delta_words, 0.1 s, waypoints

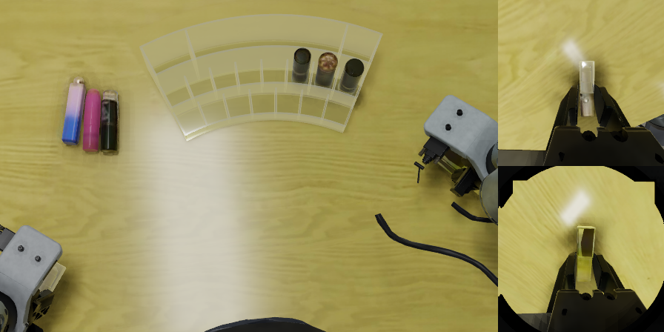R 251 938 190, -15 98 13, 65 0 76, 21. L -235 939 52, 18 95 27, 86 -2 -51, 19. Camera 954, 0 98 20, 100 0 0

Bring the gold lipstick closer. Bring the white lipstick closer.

R left 1 down 2 near 1 cw 1 tipleft 1 open 15 L left 4 down 1 ccw 1 tipleft 1 open 17
